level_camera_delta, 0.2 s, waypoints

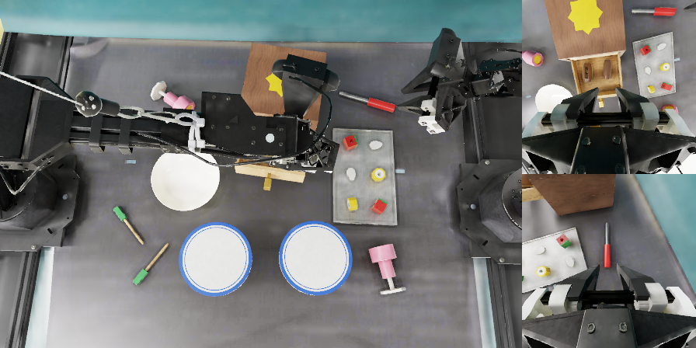R 287 732 381, -61 77 22, 34 0 94, 32. L 41 649 242, 7 95 30, 97 1 -26, 34. Camera 787, -1 96 29, 100 1 0

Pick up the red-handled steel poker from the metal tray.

R500500500500500500501 L507500517490502502501
